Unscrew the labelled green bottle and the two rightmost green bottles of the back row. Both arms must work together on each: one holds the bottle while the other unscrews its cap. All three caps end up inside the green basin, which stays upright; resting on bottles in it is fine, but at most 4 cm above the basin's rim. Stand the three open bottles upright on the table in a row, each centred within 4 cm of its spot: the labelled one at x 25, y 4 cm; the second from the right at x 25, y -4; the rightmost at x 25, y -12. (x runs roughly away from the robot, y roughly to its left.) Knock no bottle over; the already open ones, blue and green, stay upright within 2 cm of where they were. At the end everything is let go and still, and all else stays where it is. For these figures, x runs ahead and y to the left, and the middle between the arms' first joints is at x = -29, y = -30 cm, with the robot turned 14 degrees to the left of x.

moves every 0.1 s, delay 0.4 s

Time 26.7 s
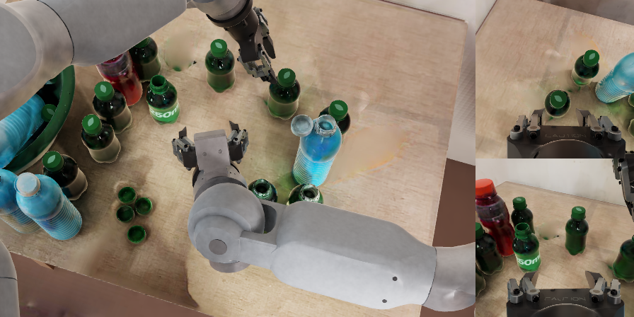C567 R488719359491563577599499513074e584670277 L518707378541591499501499400049e442603309

L503500500
hold
hold
hold
hold
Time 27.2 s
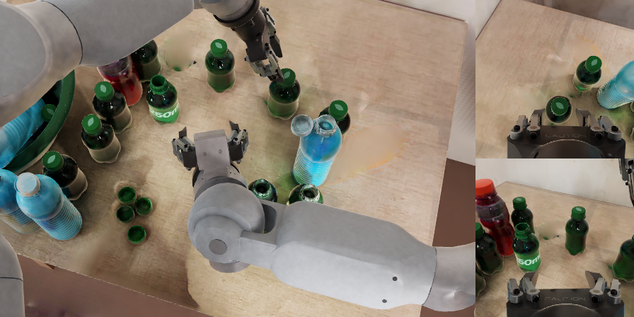C567 R488719359491563577599499513074e584670277 L521707379542591500501499400049e443604309

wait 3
L502505500
L504509500
L506511499
L505509500
L504507501
L503507501
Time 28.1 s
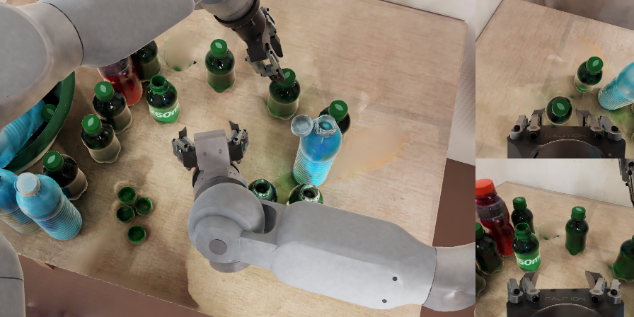C567 R488719359491563577599499513074e584670277 L522709379543591500502499400049e444605309

L503506500e500510501
L503506500e499510500
L503505500
L500503501500500500460
L501501499500501500460
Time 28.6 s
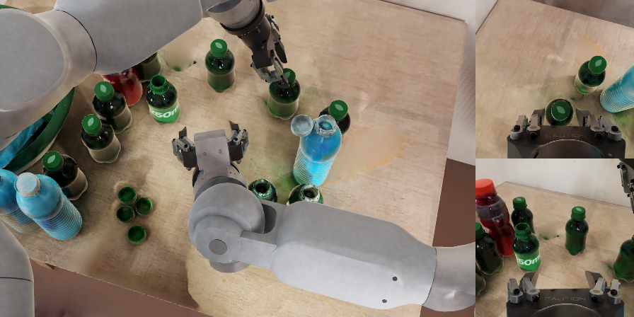C567 R488719359491563577599499513074e584670277 L524713379542591500502499400049e446608310

L500500499500501500460
L500500499500500500470
L500500500500500500470
L500500500500500500470
L498495499500502500490
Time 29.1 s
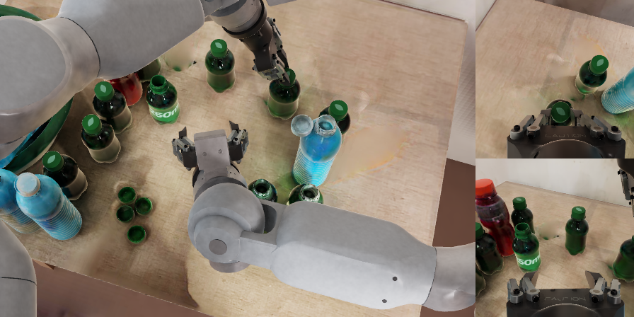C567 R488719359491563577599499513074e584670277 L525715379543590500502499400031e446611310

L497491499
L483488498500506500490
L470489495500509500490
L461494496501510501490
L462496496500510501490
L477498497500506500490e485504497
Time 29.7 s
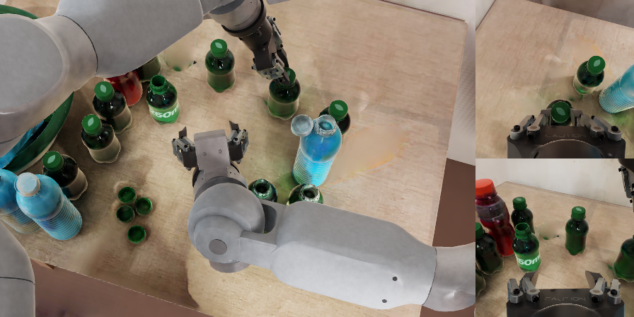C567 R488719359491563577599499513074e584670277 L524713378543590498499498400031e445610309

L475498500501506500490e484506497
L471498497500509499490
L477499499500506500490
R500502502 L475501498500505501490
R500503504 L471502491500509500490
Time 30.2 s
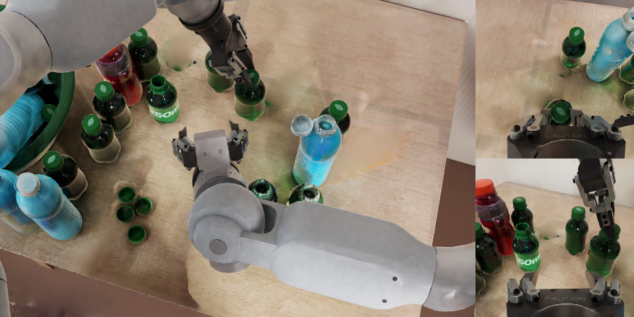C567 R488719359491563577599499513074e584670277 L508711375542591492484499401031e436607308

R500503503 L474501495500506501490
R500506507 L479503494500505501490
R499510511 L482505490500508500490
R501513514 L482509492500505500490
R500514514 L491510496e494508498
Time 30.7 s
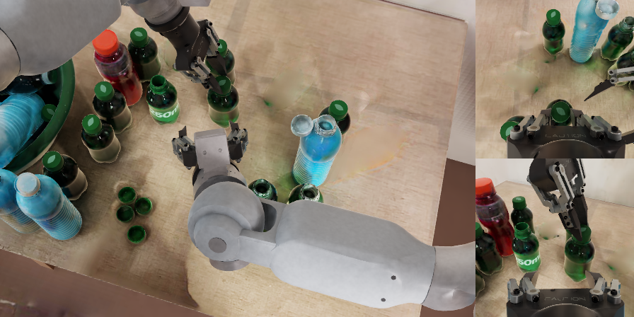C567 R488720360491563577599499513074e584670277 L495711372541590486471499404031e430608306

R500513513 L499506498
R501511512
R501509510
R501505506
R500504504
